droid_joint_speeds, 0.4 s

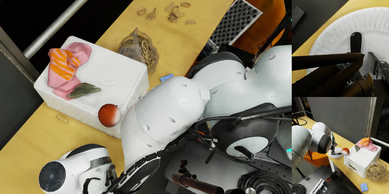R joints 29 76 16 -65 -24 137 96, 552 468 20, 0 0 -100, 70 71 0, 32. Camera 333 414 945, 19 -36 -91, -88 -47 0

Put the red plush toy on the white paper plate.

[-0.20, -0.59, 0.09, -0.57, 0.02, -0.03, -0.03, 0.13]
